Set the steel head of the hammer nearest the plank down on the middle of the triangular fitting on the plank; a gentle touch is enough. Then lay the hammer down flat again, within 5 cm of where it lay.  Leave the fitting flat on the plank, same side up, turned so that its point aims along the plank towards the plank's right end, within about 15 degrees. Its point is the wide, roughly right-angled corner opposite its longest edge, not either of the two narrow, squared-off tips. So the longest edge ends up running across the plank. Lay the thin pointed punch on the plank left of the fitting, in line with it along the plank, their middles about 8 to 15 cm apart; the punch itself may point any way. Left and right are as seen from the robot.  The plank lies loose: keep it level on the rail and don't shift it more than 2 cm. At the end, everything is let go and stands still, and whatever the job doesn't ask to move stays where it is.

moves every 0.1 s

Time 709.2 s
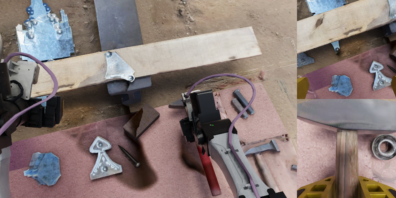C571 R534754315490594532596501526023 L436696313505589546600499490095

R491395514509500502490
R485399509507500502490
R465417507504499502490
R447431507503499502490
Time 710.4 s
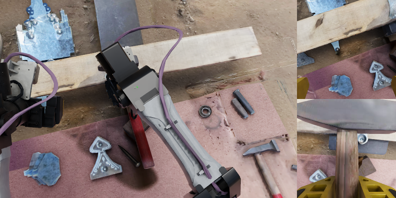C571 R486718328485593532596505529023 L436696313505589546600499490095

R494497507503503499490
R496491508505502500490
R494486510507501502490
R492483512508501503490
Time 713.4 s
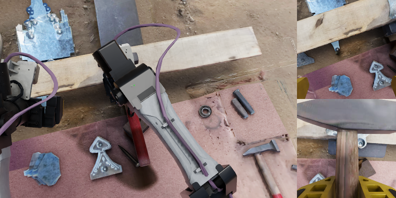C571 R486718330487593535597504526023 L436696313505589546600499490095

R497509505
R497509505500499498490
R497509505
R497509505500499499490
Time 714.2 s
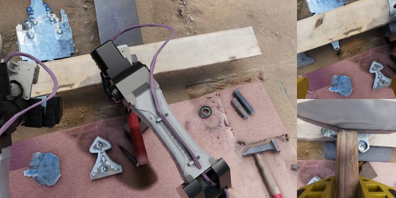C571 R485723332490594532597502526023 L436696313505589546600499490095

R497508502
R498508502499499499490
R498508502499499499490
R498508502
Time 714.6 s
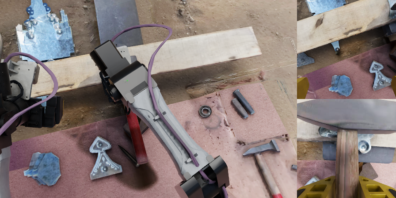C571 R485726332491595531597501526023 L436696313505589546600499490095

R498509502499499499490
R498510502499499498490
R498511501
R498512501498499498490
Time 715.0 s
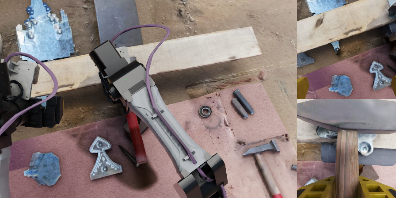C571 R485728332492595530597500526023 L436696313505589546600499490095

R499511501
R499510501498499498490
R499510501
R499512500498499498490
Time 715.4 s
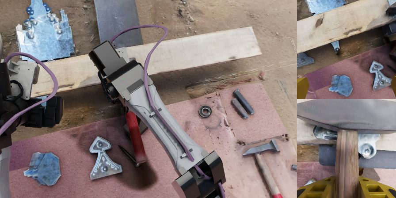C571 R484730333493596528597500526023 L436696313505589546600499490095

R499511499498499498490
R499512499497499498490
R500514499497499497490
R500516499496499497490
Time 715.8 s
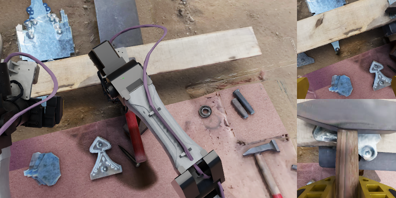C571 R484731333493596529597500525023 L436696313505589546600499490095

R500519498496499497490
R501522497495499496490
R501523496494499496490
R501526496493499495490
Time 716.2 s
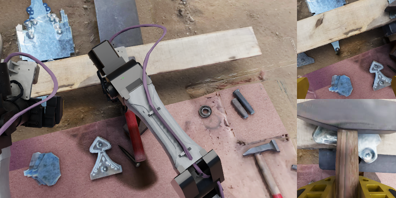C571 R484731334493595529597499525023 L436696313505589546600499490095

R501529495493499495490
R502530494492499495490
R503532492491499494490
R500500500500500500490
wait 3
R501492498501500501490
R502482497503500502490
R508464494507500505490
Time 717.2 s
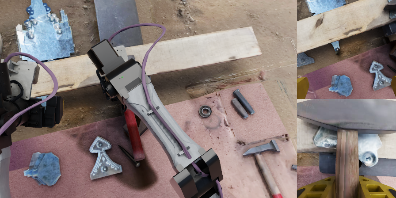C571 R484731335493595530597499525023 L436696313505589546600499490095

R515447490510500507490
R535441483511499508490
R551438479513499508490
R566455480511499506490
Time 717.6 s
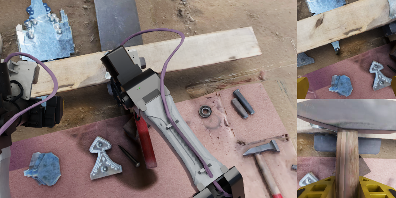C571 R494721328490593535597501525023 L436696313505589546600499490095

R571475482508499504490
R567495484505498502490
R562507483502496500490
R553520484502494501490
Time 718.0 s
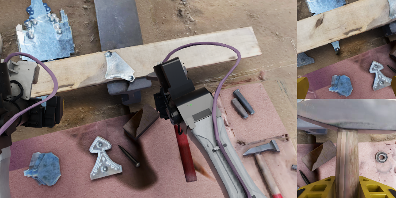C571 R519722321494593536598499521023 L436696313505589546600499490095

R546528487504494502490
R528541494505493503490
R513550501506493504490
R498555510508493505490
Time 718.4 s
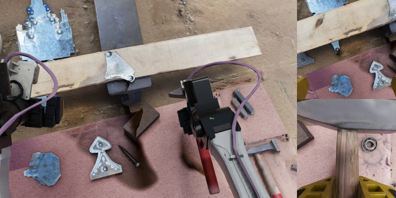C571 R532739315496594533597496522023 L436696313505589546600499490095

R491555514509494506490
R489545518509496506490
R489540520508497505490
R491530517507497505490
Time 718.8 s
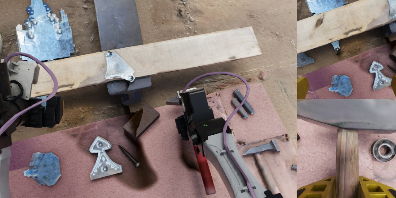C571 R531756316494594535597497524023 L436696313505589546600499490095

R492524513506497505490
R493518510505498505490
R494516508504498504490
R495516506503498504490
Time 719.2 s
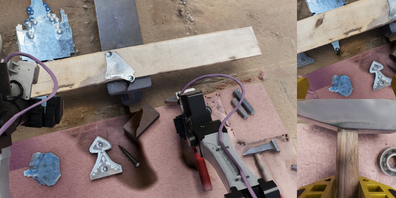C571 R531762319493592538597497524023 L436696313505589546600499490095

R495517504502498504490
R496518502501498503490
R496519501501498503490
R496513501501498503490
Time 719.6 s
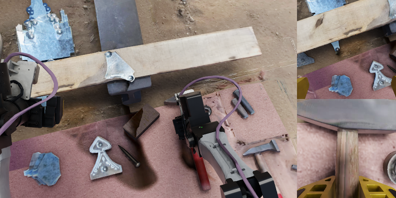C571 R530766319493592539597497524023 L436696313505589546600499490095

R496508500501498503490
R497508499500498503490
R497508498500498503490
R497508497500498503490
